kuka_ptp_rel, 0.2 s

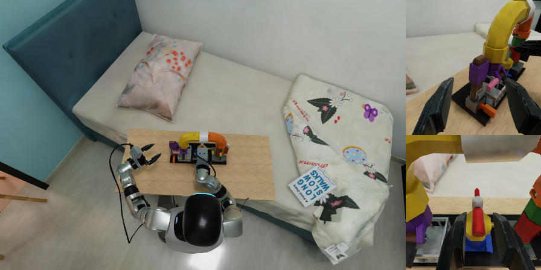R joints -38 -10 33 -22 48 51 -68, 359 -3 236, 96 4 -26, 4 -100 0, 31. L joints -18 27 31 19 -23 8 -77, 329 221 264, 67 -74 0, -74 -67 0, 60. Camera -105 -14 1226, 48 1 -87, 6 -100 2

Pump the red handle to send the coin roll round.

R: PTP_REL {A1 -0.88, A2 -0.13, A3 0.10, A4 2.65, A5 -0.93, A6 -1.63, A7 1.87}
R: GRIP(31.6)
L: GRIP(59.7)
